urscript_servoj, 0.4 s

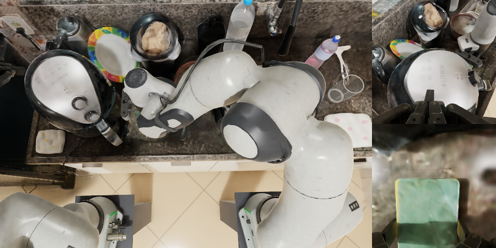R joints 23 36 22 -117 -26 148 -26, 394 119 8, 0 0 -100, 100 0 0, 86. L joints -25 -47 50 -140 2 117 72, 410 436 392, 33 -47 -82, -82 -58 0, 1. Camera 71 -21 974, 29 -1 -96, -2 -100 0
servoj([0.4090, 0.6370, 0.3892, -2.0471, -0.4547, 2.5884, -0.4488]) # right
rq_move(4) # right
servoj([-0.4371, -0.8242, 0.8747, -2.4472, 0.0318, 2.0489, 1.2564]) # left
rq_move(253) # left

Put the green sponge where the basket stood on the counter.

servoj([0.4058, 0.6333, 0.3912, -2.0553, -0.4572, 2.5920, -0.4474]) # right
rq_move(0) # right
rq_move(255) # left
